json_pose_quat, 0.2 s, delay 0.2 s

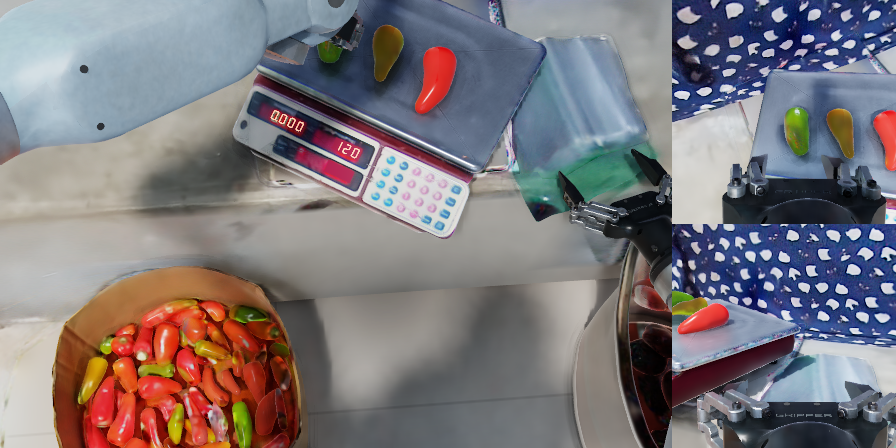R 539 -347 558, 93 24 -29, 24 -97 -1, 104. L 673 2 694, 53 -8 -85, -40 -90 -17, 61. Camera 127 23 1381, 39 -3 -92, -8 -100 0
{"right": {"position": [0.539, -0.347, 0.558], "rotation": [0.075, -0.797, -0.097, -0.591], "gripper": 0.104}, "left": {"position": [0.673, 0.002, 0.694], "rotation": [0.025, -0.935, 0.223, -0.276], "gripper": 0.061}}

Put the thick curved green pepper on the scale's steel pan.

{"done": true}
